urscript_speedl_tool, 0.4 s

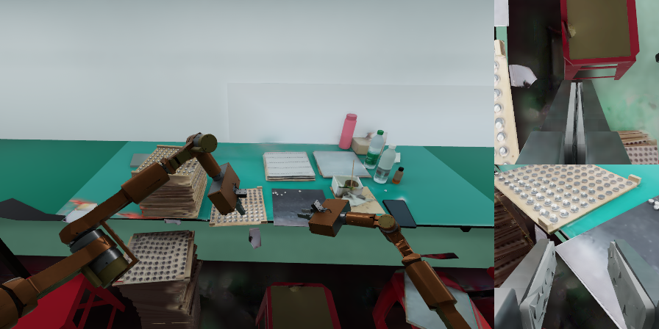R 213 633 652, -70 42 57, 63 -1 78, 23. L -16 556 582, 47 88 -5, -9 -1 -100, 0. Base. Camera 742, 0 54 84, 100 0 0

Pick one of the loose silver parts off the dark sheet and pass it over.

speedl(in_tool([0.000, 0.000, 0.000, 0.00, 0.00, 0.00]), a=5) # right
rq_move(190) # right
speedl(in_tool([0.000, 0.000, 0.000, 0.00, 0.00, 0.00]), a=5) # left
rq_move(255) # left
set_base([0.049, -0.008, 0.000])
